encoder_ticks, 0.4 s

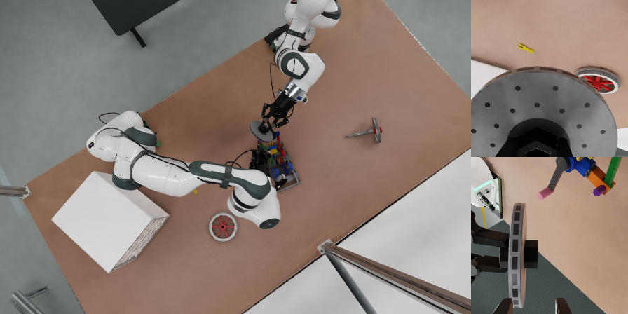R joints 5 32 33 -78 32 82 8, 403 -62 369, -71 41 -57, 14 -71 -69, 33. L joints -46 -12 -10 -141 -108 160 -80, 327 34 324, 21 -82 -53, 88 39 -27, 30. Camera 547 -258 1466, -16 9 -98, 56 83 -1
2110,2411,2421,1161,2417,2985,2137,33,1520,1907,1930,441,814,3872,1138,30

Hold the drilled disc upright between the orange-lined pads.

2109,2430,2419,1182,2449,2988,2146,33,1521,1922,1932,456,810,3881,1120,0
